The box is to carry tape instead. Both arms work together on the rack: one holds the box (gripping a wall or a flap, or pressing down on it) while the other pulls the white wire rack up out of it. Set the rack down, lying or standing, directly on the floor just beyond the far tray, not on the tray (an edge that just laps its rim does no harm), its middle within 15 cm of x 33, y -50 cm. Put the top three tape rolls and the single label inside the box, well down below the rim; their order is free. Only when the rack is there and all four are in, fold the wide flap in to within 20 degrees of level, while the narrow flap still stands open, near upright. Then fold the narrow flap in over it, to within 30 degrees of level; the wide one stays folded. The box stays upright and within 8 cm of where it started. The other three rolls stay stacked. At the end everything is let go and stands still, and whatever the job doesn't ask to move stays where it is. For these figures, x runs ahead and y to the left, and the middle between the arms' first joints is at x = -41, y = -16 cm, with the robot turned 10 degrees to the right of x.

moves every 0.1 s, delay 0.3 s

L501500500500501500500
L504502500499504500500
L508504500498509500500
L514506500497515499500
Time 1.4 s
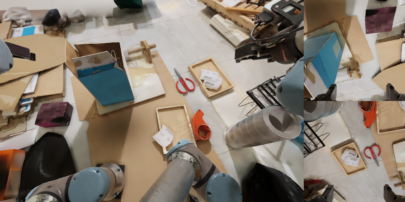C565 R575585325503587549400502504087 L394587332502588547400501503088

L520507500496521499500
L525508499496526498500
L530508498496531497500
L535508497497535496500
L538507497498539495500
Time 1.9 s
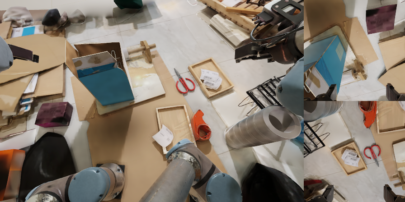C565 R575585325503587549400502504087 L398589332509590544401501517088

L541505496500541494500
L542503496502542492500
L542500496504543491500
L542497496506542489500
L541494497508541488500
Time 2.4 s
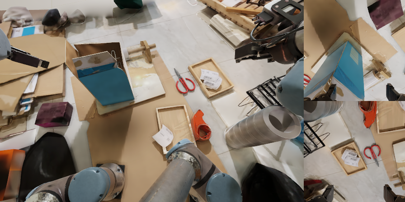C565 R575585325503587549400502504087 L408591331526590535413506549088

L539492498510539488500
L536489499511536487500
L533488500512532487500
L529487500512529488500
L525487501512525489500
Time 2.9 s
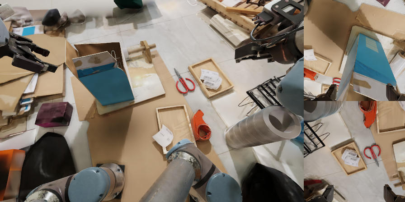C565 R575585325503587549400502504087 L420591330549584524444510582088

L521488501511520490500
L516490502509516491500
L512492502507511494500
L507495501505507496500
L504497501503504498500
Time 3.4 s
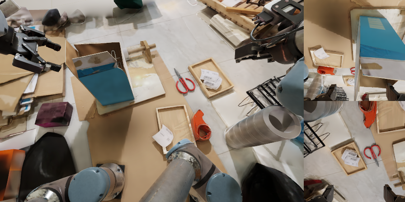C565 R575585325503587549400502504087 L429587330565574517471504596088

L502498501
hold
hold
hold
hold
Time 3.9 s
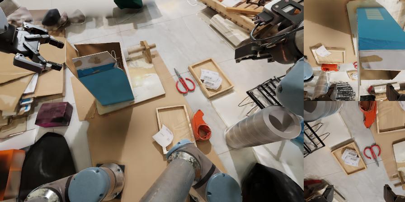C565 R575585325503587549400502504087 L431586330569571515479500598088

hold
R500500500500500500460 L504504501500499500460
R500500500500500500460 L509508502500499500460
R500500500500500500460 L513512503500498500460
L516514503
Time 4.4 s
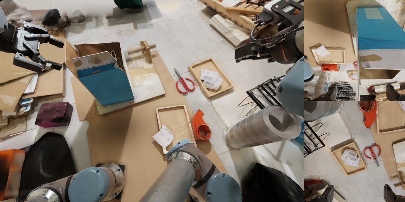C565 R575585325503587549400502504087 L431585330569571515479500598088

R500500500500500500460 L515513503500498500460
R500500500500500500475 L515514503500498500466
R500500500500500500489 L516514503500498500477
R500500500500500500489 L517515503500498500477
L518515503500498500486
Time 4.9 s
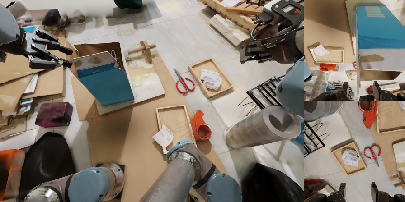C565 R575585325503587549400502504047 L435589332569571516477500597048

L516514503
L512510502500499500476
L507507501500499500476
L504504500500499500476
L502502500
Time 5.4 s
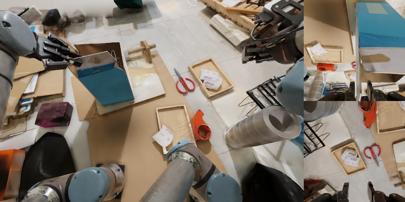C565 R575585325503587549400502504036 L440593333569571517475500597025

L501501499500500500488
hold
hold
hold
hold
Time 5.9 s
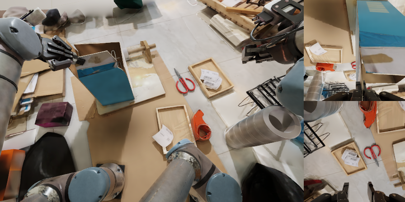C565 R575585325503587549400502504036 L441594333568571518475500597003

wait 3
L501501496507499502498
L502501491514498503498
L503502487521497505498
L504503485524497506498
L503503487520497505498
L503504487520497505498
L503505488519497505498
L503505489518498505498
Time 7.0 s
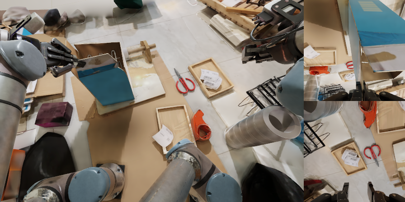C565 R575585325503587549400502504036 L442594330565569530474484595003

L503506490518498505498
L502506490517498504498
L502506491516498504498
L502505492514498504498
L501505493513498503498
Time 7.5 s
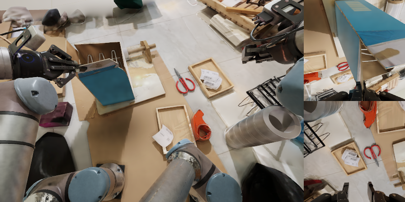C565 R575585325503587549400502504036 L443595327561565545473464589003

L501505493512498503498
L501505494511498503498
L501505495510498503498
L501504495509498503498
L501504496508499502498
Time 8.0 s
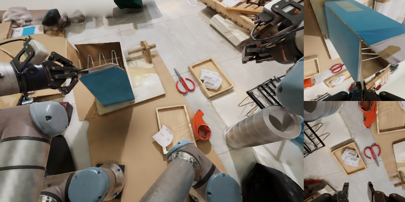C565 R575585325503587549400502504036 L444596324557559557473448581003

L501503497507499502498
L500503497506499501498
L500503497506499501498
L500503498506499501498
L500503498506499502498
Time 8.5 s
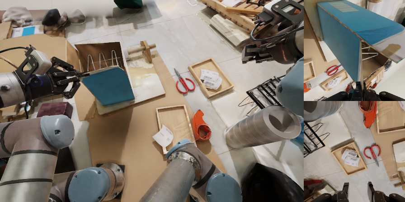C565 R575585325503587549400502504036 L444597323555555562473441576003

L500503498506499502498
L500503498505499502498
L500503498505499501498
L500502498505499501498
L500502498506499501498
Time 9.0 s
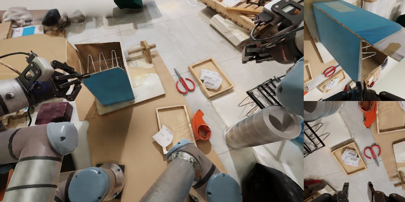C565 R575585325503587549400502504036 L445598322554552566474436572003

L500502498506499501498
L500502498505499501498
L500501499503499501498
hold
hold
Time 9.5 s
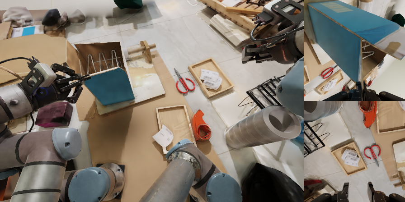C565 R575585325503587549400502504036 L445599321553549569474431568003

hold
hold
R498500501
R494498506498499502500
R487496512497498503500
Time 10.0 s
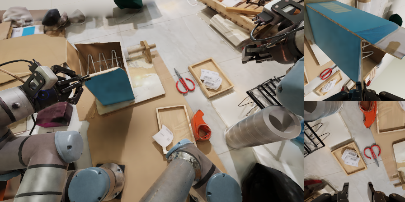C565 R575585325503587549400502504036 L445599321552548571474430567003

R478494521494497505500
R467493529492495506500
R454493538489494507500
R441494546486493507500
R427497552484492507500
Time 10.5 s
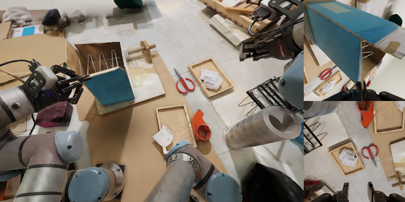C565 R572584328501588547400499502036 L445599321552548571474430567003

R412501556482491505500
R396506558481491503500
R379512557480490500500
R402511542485492499500
R391516537485492497500
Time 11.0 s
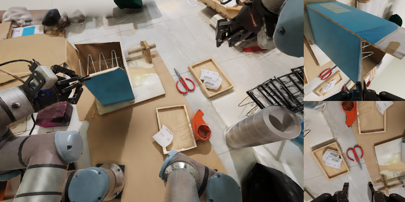C565 R554583341491594533400492495036 L445599321552548571474430567003

R380522530486492495500
R403518522489494495500
R388524516490493493500
R377528509490493492500
R401524504493494493500
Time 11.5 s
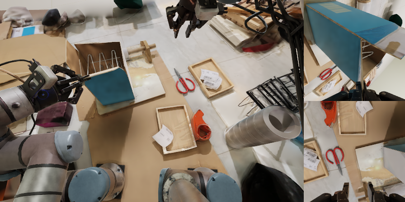C565 R521587354490598516401492488036 L445599321552548571474430567003

R391528497493494492500
R388531490494493491500
R384533483495493490500
R388533478496493491500
R403530477497494492500
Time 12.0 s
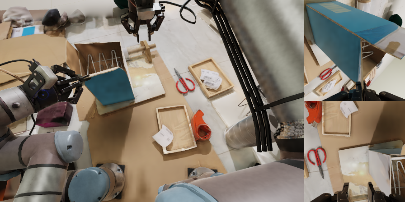C565 R488594357497600506402498482036 L445599321552548571474430567003

R427523480498496494500
R452515486499497496500
R473509491499499497500
R486505496
R493503498
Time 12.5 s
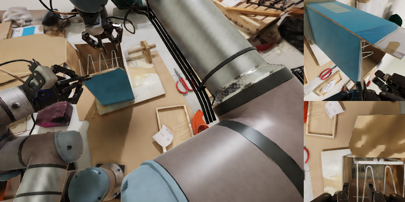C565 R458603351505600502403505476036 L445599321552548571474430567003

R497501499
hold
hold
hold
hold
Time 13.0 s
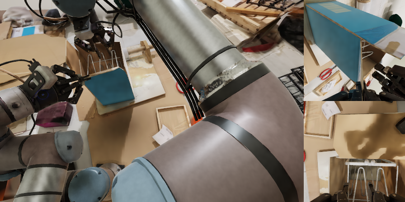C565 R453604349507600501403507475036 L445599321552548571474430566003

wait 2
R499515501
R496546501
R495578499500501500500
R496586496
R497570495
R499547496
R499526497
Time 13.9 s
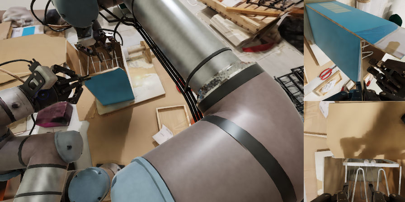C565 R452613350507600501403507475036 L445599321552548571474430567003

R500513498
R500507499
R500504499
R500502499
hold
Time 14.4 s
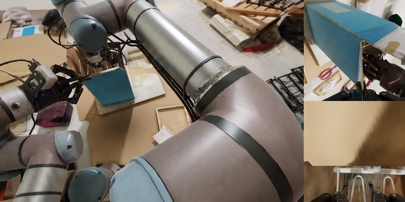C565 R452627349507600501403507476036 L445599321552548571474430567003

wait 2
R500505500
R500511500
R500517500
R500521500
R500518500
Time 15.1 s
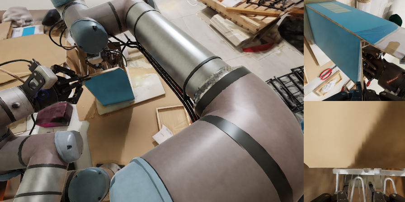C565 R452628348507600501403507476036 L445599321552548571474430567003

R500513500
R500508501
R500504501500501500464
R500502501500501500464
R500501500500501500464
